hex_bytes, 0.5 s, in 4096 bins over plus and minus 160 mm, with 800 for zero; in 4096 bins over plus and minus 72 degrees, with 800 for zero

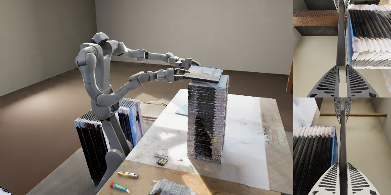R 302 485 1834, 98 -1 19, -1 -100 0, 22. L 430 485 2048, 56 -1 -83, 1 100 0, 21. Camera 1095, 0 34 94, 100 0 0

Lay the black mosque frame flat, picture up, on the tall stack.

803706800800800800E7080B8FC802800800800DE0
